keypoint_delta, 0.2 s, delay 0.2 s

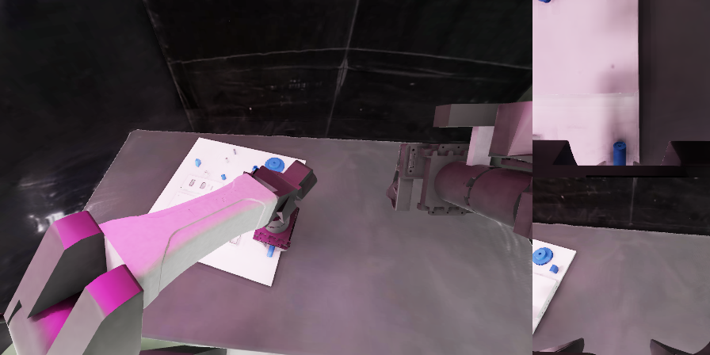R 249 351 202, 2 69 73, 100 0 -3, 74. L -3 542 174, 5 99 17, 94 1 -34, 29. Camera 566, -3 82 57, 100 3 0

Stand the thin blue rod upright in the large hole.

R500500500500501500500501500 L500497500473500510527500490
